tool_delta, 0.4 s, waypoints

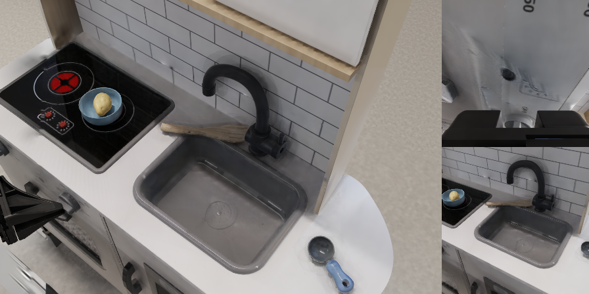R -268 671 378, 86 12 49, 2 -98 20, 8. Camera 677, 0 80 60, 100 0 0

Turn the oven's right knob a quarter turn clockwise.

R498502504506501517492
